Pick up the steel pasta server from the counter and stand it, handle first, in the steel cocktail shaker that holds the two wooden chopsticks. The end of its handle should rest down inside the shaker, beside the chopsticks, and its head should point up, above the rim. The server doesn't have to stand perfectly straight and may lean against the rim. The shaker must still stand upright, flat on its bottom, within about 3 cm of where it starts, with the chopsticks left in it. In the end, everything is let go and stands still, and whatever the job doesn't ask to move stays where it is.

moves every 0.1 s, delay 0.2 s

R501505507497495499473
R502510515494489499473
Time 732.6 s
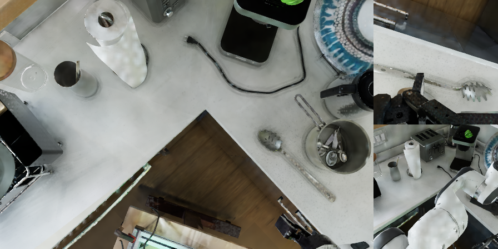C585 R570684200503598517412495547087e489614099

R505520533489479497475
R509527548484471495484
R514532563480465494493
R517535573478462494500
R520537578477461494500
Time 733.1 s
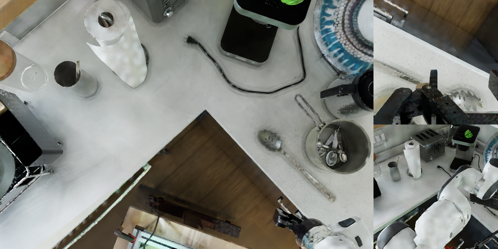C585 R568689207502600509404499529060e494611107

R522537580477460493500
R523537576477459493500
R522536573476459493500
R522536562476459494500
R522535552475459494500
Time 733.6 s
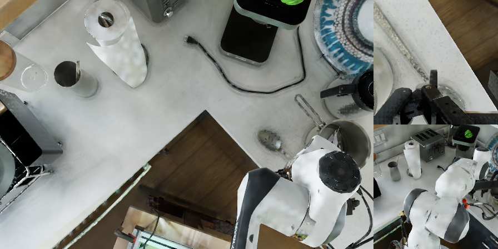C585 R571703232512598486402509480060e508607138

R521531536478463495500
R520526523480467496500
R517517512485475497500
R514509505488481497500
R510501503493488498500
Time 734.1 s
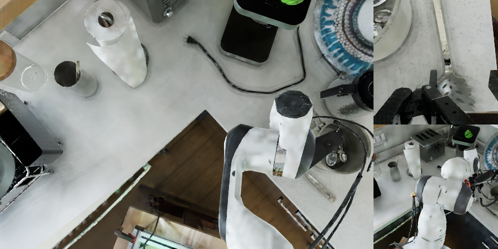C585 R577718247528591471423504436060e513614163

R506496503496493498500
R504494504498496499500
R503494504499497499500
R503494504499497499500
R503495503
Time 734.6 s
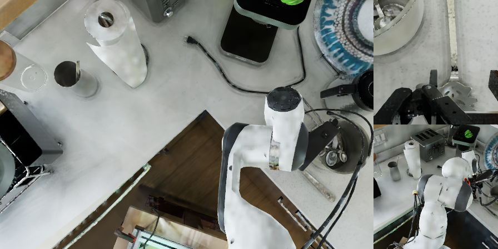C585 R579721247533589468431500428060e514615166

R502495503
R501497501
hold
hold
hold
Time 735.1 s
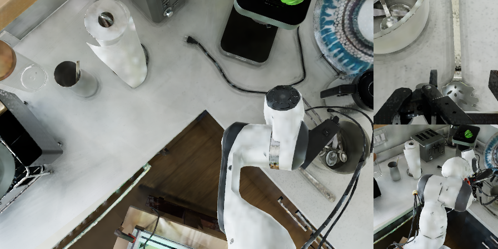C585 R579720248535588469433500426060e514615166

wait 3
R503508498
R505516495
R510527491
R514536487
R516538487
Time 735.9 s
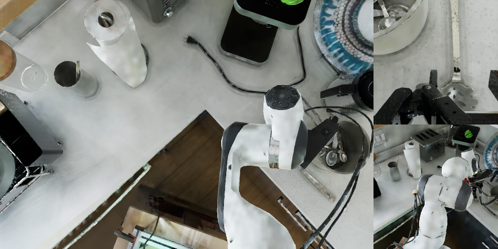C585 R580721247535588467433499426060e514616167

R515537487
R511528490
R508520493503500500500
R505513496504500499493
R504508498504500499493
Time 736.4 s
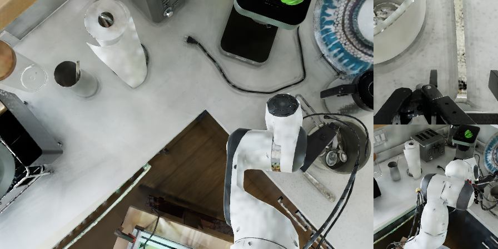C585 R584732243534587465433497426060e516618170

R503506498504501499460
R503505498504501500460
R503505498504501500460
R503505498504501500460
R502505498504501500468
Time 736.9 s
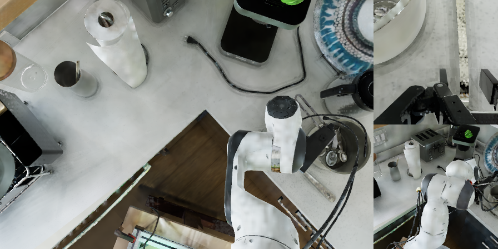C585 R584734243535587466434497425037e517618170

R501503498503501500477
R500501498502501500487
R499500498502501500491
R498500498501501500491
R498500498500501500491
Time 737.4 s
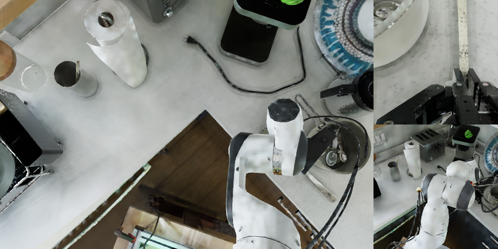C585 R586735243535588468434499425010e517618170

R498500498
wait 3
R496489500502500502491
R494477500504500504491
R483455503508500509491
R474435505511499514491
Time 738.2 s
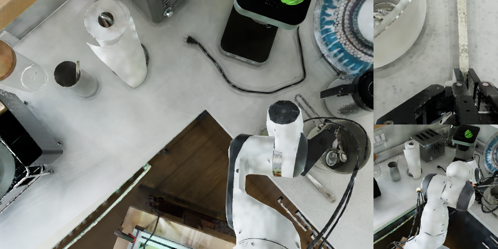C585 R585735242534588469433500426010e516617168

R459422506513498517491
R448417506513497518491
R436421508513496518491
R429428510513495517491
R424436512512495516491
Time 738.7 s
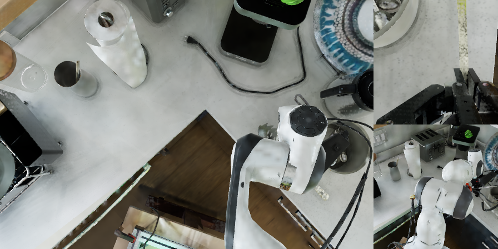C585 R575714246520596482431501427010e512611156

R421442513511495516491
R418447514511496516491
R417450514511496515491
R415452515511496515491
R414454515511497514491
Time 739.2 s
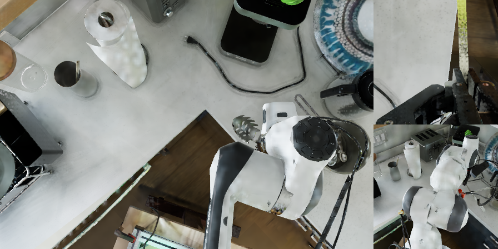C585 R548692251502600499433500426010e506607141

R412456515510498514491
R411458515510498514491
R410460514510498514491
R410461515510498514491
R410463517511498514491
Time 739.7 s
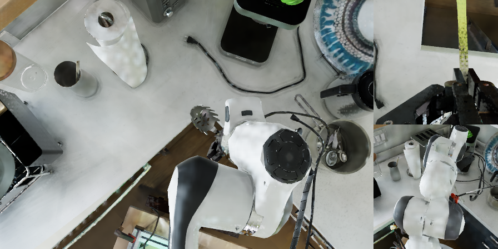C585 R517677257485598513434500425010e502606132

R410464519512499514491
R410466519512499514491
R410467519513499514491
R410468518513499514491
R409468518513499515491
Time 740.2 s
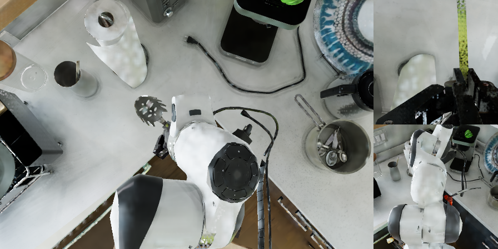C585 R484665263469592524435499424010e499606127

R411470516513499515491
R413471515513499515491
R423474513512499514491
R433477511510498513491
R449481509508498510491
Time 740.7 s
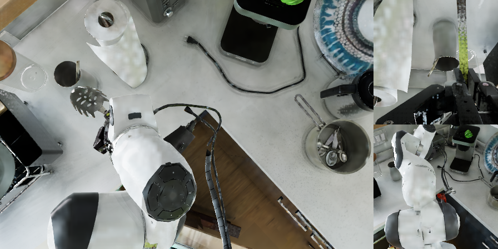C585 R452656268454581538436500423010e498606125

R462485509507499508491
R475489509505499505491
R483491508503499504491
R488492507502498503491
R490492506502498503491
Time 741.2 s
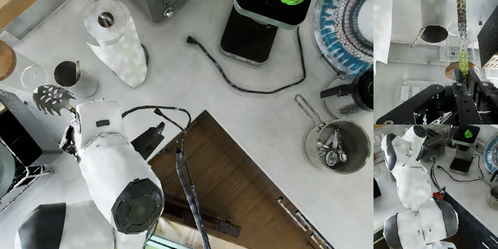C585 R438652270448573544436500423010e497607125

R490492506502498502491
R490492506502498502491
R491493506502498502491
R493494505
R495496505
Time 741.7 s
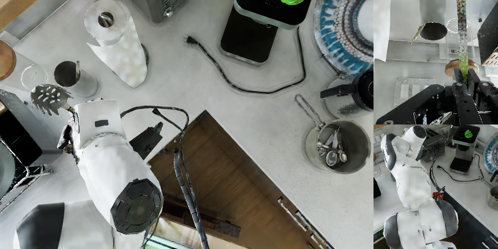C585 R437651270446572544436499423010e497606125

R498498503
R499499502
hold
hold
hold
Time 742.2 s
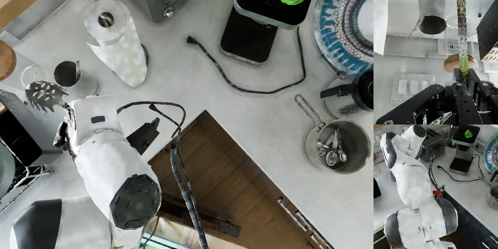C585 R435650272445571544437500422010e497606127

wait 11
R499490502502502502491
R497480506505503505491
R489464515511506511491
R482453523515509515491
R473461532518510518491
R467472537519511518491
R466496540515509515491
